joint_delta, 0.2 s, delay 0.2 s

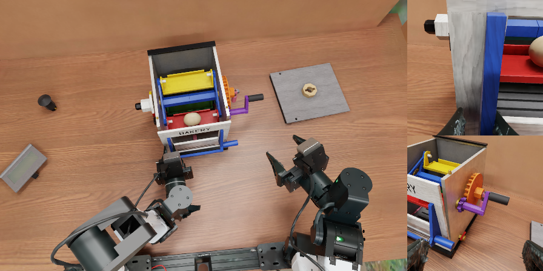R joints -18 30 32 -23 -42 -18, 246 -210 271, 87 41 -28, 45 -89 6, 69. L joints -53 105 20 74 -58 -11, 312 72 128, 99 10 -12, 10 -99 3, 21. Camera 54 -9 947, 34 -2 -94, -9 -100 -1

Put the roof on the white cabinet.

R500500500500500500501 L514508517498521515501
